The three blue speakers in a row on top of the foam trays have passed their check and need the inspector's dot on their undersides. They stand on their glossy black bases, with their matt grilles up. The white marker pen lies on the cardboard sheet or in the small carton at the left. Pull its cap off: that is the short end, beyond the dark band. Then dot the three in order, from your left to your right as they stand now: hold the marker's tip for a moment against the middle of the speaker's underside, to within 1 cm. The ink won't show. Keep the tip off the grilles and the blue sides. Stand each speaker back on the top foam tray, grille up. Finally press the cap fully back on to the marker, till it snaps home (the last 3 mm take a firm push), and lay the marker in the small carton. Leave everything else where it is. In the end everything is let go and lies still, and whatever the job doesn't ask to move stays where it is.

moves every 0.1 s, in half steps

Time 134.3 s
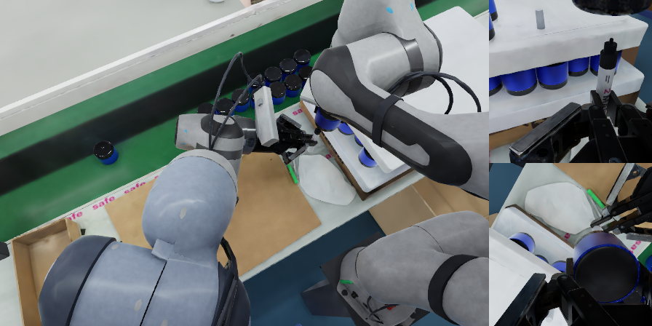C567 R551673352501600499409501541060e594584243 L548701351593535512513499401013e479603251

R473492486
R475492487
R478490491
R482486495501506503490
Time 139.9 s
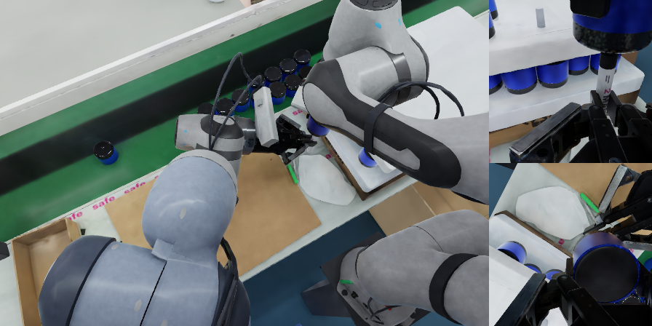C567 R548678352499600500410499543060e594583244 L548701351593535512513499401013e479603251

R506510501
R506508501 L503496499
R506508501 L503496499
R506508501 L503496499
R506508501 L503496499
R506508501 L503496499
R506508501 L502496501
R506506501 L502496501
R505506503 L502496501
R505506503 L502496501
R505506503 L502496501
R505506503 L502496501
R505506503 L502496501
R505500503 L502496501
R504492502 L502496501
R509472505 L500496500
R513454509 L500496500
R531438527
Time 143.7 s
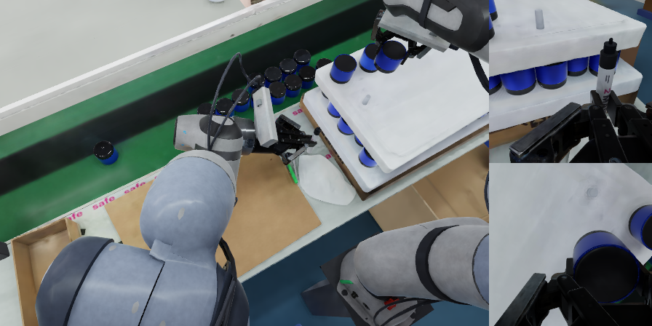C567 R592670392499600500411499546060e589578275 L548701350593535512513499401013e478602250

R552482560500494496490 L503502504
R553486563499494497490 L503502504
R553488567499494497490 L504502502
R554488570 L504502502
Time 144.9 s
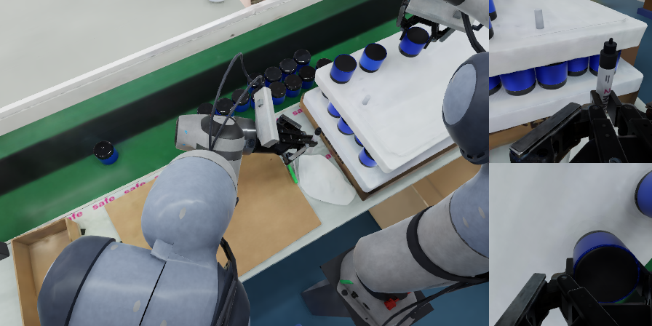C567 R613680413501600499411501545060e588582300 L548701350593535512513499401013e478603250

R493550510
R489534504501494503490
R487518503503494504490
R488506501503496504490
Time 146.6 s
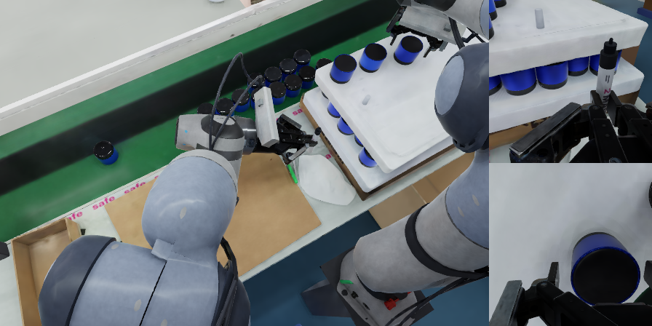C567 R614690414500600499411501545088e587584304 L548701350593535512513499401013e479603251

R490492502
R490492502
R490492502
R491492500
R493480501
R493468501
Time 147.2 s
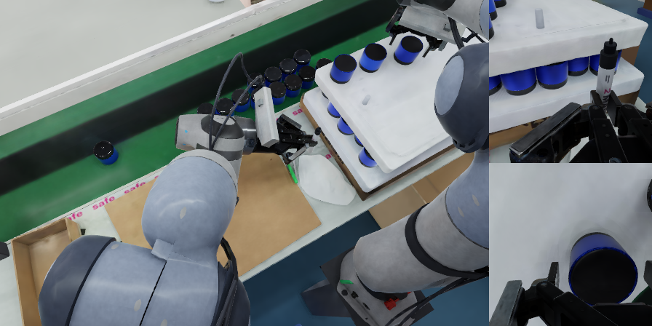C567 R613690414500600499410500544088e587584304 L548701350593535512513499401013e479603251

R494434499
R494404495
R486384479498492499500
R479374467498488499500
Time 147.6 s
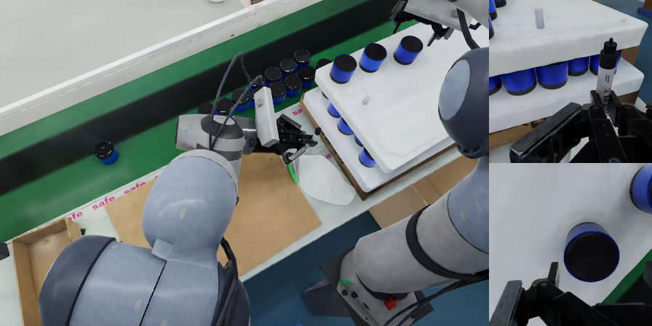C567 R612682415499600501410499543088e587583302 L548701350593535512513499401013e479603251

R466400443496476498500
R458426425497468496500
R466458431496472495500
R459482421496470494500
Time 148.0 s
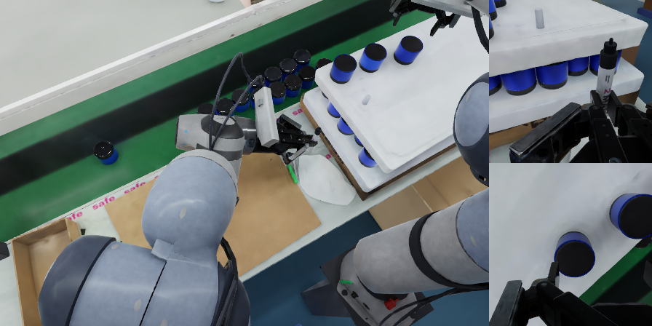C567 R606668409498600502405497530088e588580292 L548701350593535512513499401013e479603251

R458494411496466494500
R459500414496466494500
R453496407498464495500
R451494406500460496500
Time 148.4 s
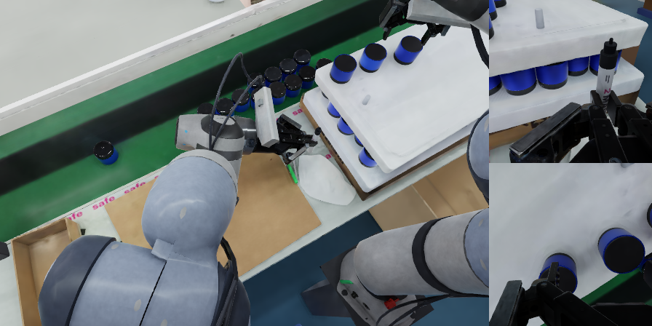C567 R598669400498600499401498513088e589578283 L548701350593535512513499401013e479603251

R458492411500464496500
R456496410500466496500
R455500408501466494500
R462502416501470494500
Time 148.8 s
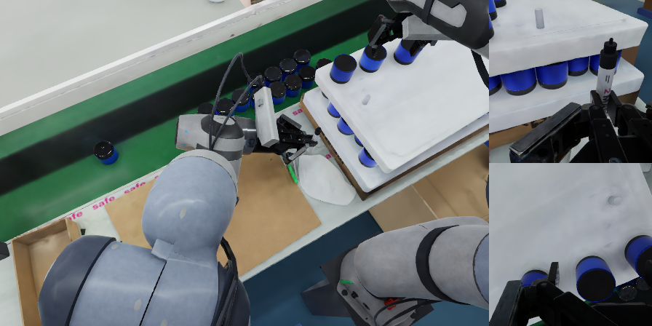C567 R590669389498600499400498495088e590578273 L548701350593535512513499401013e479603251

R464512421503476495462
R471518429503482495462
R475524438503486495463
R486518453503490495480
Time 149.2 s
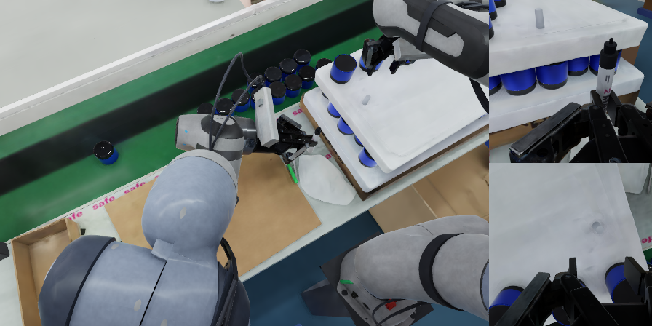C567 R584671382498600498401497487054e591578266 L548701350593535512513499401013e479603251

R491520464505494496500
R498518472505496494500
R501518476505498494500
R500516478504498493500
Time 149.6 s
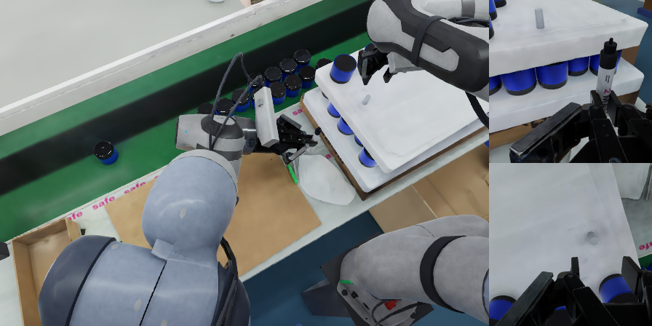C567 R582676378498600498401497484050e592578263 L548701350593535512513499401013e479603251

R499512479503498495500
R502506483503500495500
R504506484503500495500
R506508488505500496500
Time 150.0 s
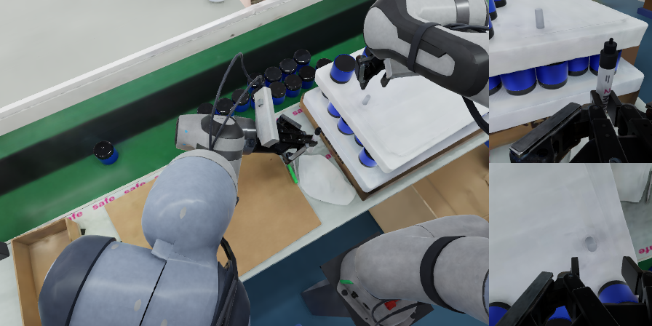C567 R581678377498600498401497484050e592578263 L548701350593535512513499401013e479603251

R506508488505500494500
R505504489503500495500
R508498488503500495500
R507494490503502495500
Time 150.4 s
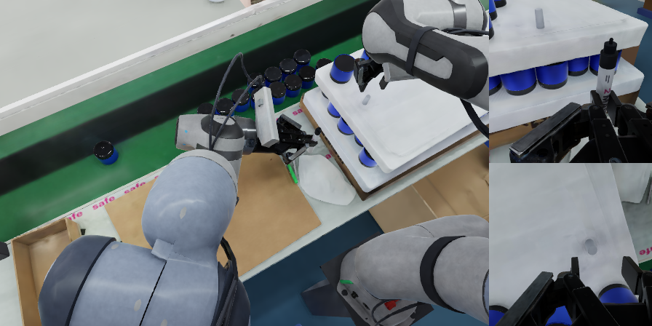C567 R581680376498600498401497484050e592578263 L548701350593535512513499401013e479603251

R506492492503502495500
R506492492503502495500
R506492492503502495500
R506492492503502495500
R506492492503502495500
R506494492503502495500
R503496490
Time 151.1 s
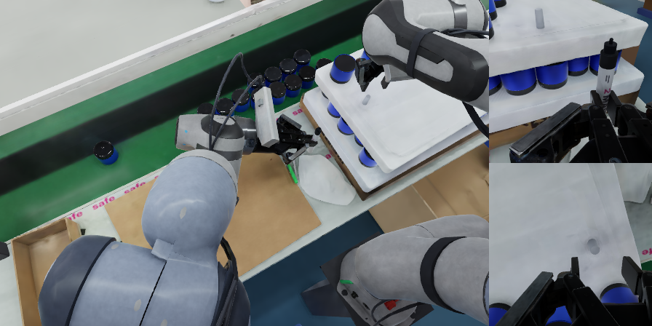C567 R582679376499600499401499483050e592578262 L548701350593535512513499401013e479603251

R502498492
R501498494
hold
hold
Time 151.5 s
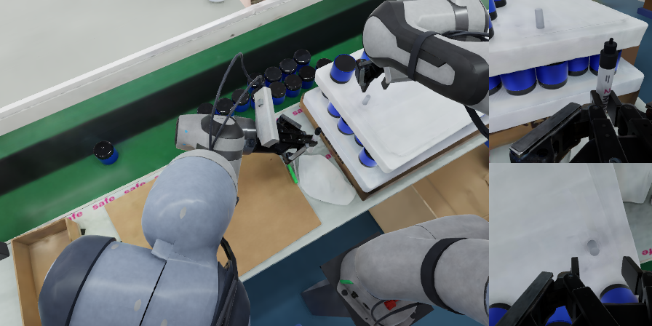C567 R582679376500600500401500483050e593579261 L548701350593535512513499401013e479603251

hold
hold
R501514498
R501526498
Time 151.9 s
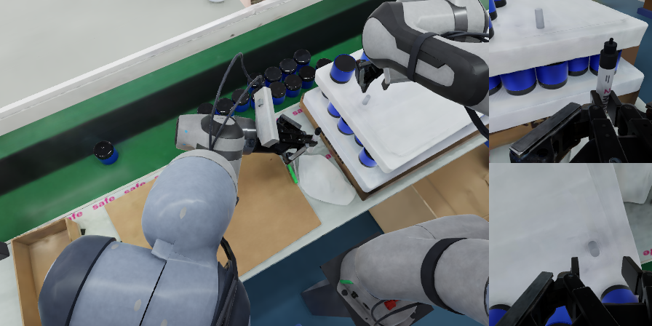C567 R582680375500600499401500484050e593579261 L548701350593535512513499401013e479603251

R500540500
R501548503
R502548505
R504540509
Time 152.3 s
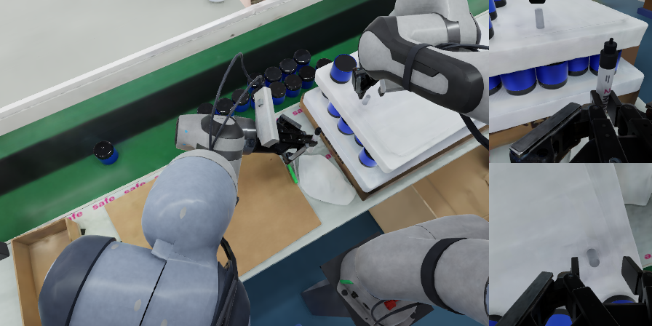C567 R581685374500600500401500484050e593579261 L548701350593535512513499401013e479603251

R505536512
R507532513
R508534515
R508534515
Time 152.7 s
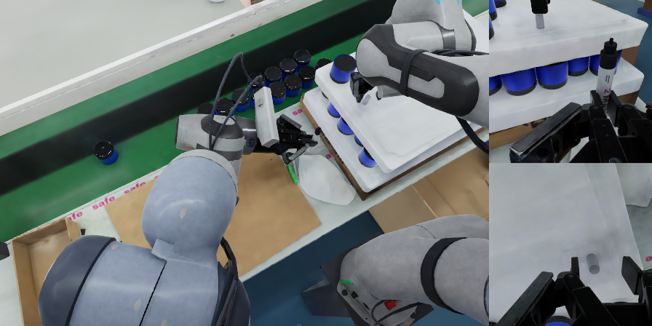C567 R581688374500600501401500484050e592579262 L548701350593535512513499401013e479603251

R508530515
R508530515
R508530515
R508526515
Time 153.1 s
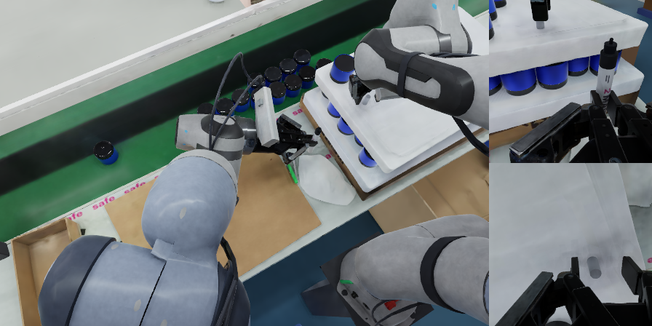C567 R581690374500600501401500484050e592578263 L548701350593535512513499401013e478603251

R508522515
R508518515
R508514515
R509512513
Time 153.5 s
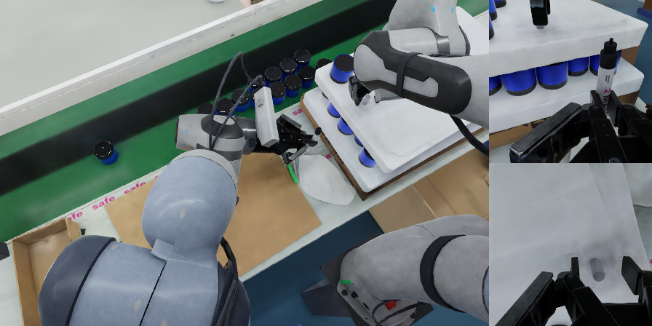C567 R581692374500600500401500484050e592578264 L548701350593535512513499401013e478603251

R505508512
R504502511
R502498510
R502496510
R502496510
R502496510
R502496510
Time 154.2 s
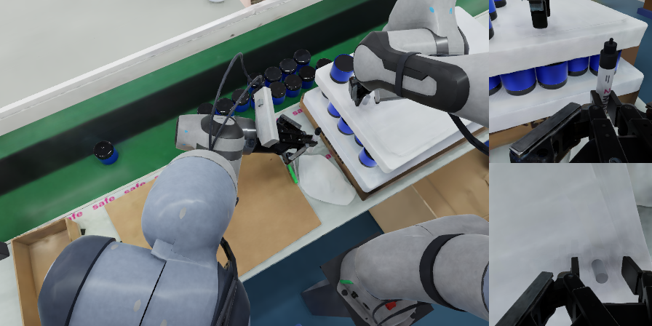C567 R582692374500600500401500485050e592578266 L548701350593535512513499401013e478603251

R502498510
R501500507
R502502505
hold
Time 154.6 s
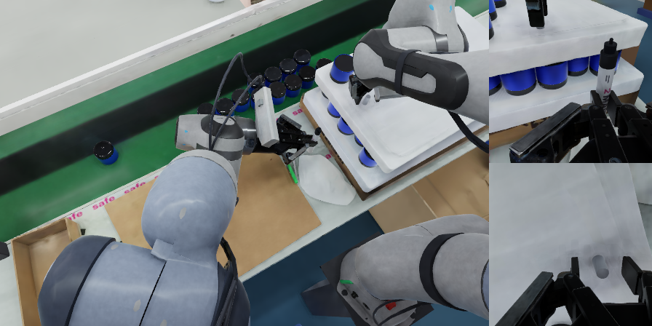C567 R582692375500600500401500485050e591578266 L548701350593535512513499401013e478603251

hold
hold
hold
hold
R501500498500498500460
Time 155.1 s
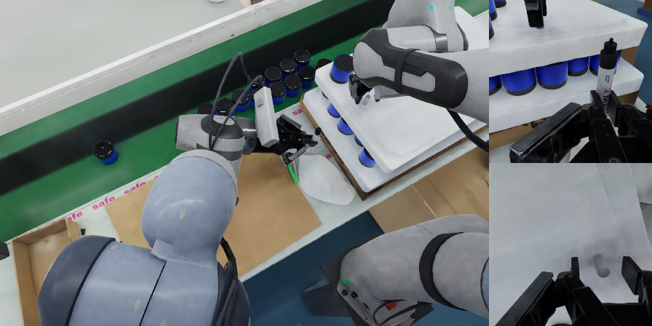C567 R582692376500600500401500485049e591578267 L548701350593535512513499401013e478603251

R501500498500498500460
R501498498500498500460
R501498498500498500469
R501498498500498500485
